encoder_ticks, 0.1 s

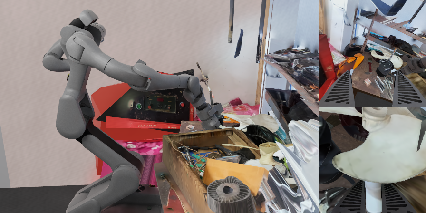R joints -5 -16 -81 -62 71 -53 -16, 694 -21 30, 49 13 -86, 59 -78 22, 46. L joints 141 -17 -8 -167 -17 30 -12, 357 246 241, 93 -3 -36, 10 -94 32, 119. Camera 548 -1765 858, -10 93 -34, 99 11 0
1995,1861,1125,1347,2851,1444,1861,46,3652,1856,1954,150,1859,2393,1911,119

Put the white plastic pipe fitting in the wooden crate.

1988,1819,1147,1266,2886,1415,1808,42,3652,1856,1954,150,1859,2393,1911,119
